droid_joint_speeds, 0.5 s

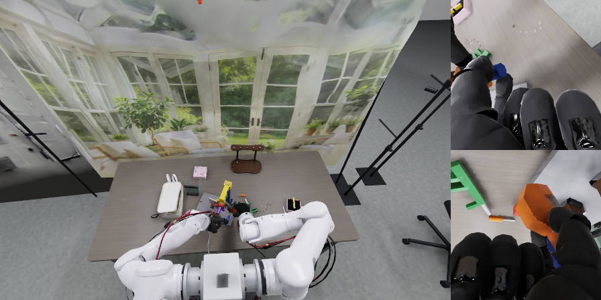R joints -18 -47 -33 -119 41 56 -55, 396 -80 112, 18 50 -85, -94 35 1, 15, tips -12 -137 204, -3 -153 194, -10 -118 108, 4 -116 106, 15 -113 97. L joints -111 51 145 -115 -87 54 44, 330 -28 129, 16 -98 -13, 12 15 -98, 12, tips -8 146 195, 0 151 178, -8 128 111, 4 125 96, 20 119 86. Camera -103 -8 1268, 65 -3 -76, -5 -100 -1

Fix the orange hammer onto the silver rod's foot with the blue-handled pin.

[0.00, 0.00, 0.00, 0.00, 0.00, 0.00, 0.00, 1.00, 0.000, 0.000, 0.000, 0.000, 0.000, 0.000, 0.000, 0.000, 0.000, 0.000, 0.000, 0.000, 0.000, 0.000, 0.000, -0.18, -0.04, 0.19, 0.06, -0.09, -0.13, -0.02, 1.00, 0.000, 0.000, 0.000, 0.000, 0.000, 0.000, 0.000, 0.000, 0.000, 0.000, 0.000, 0.000, 0.000, 0.000, 0.000]
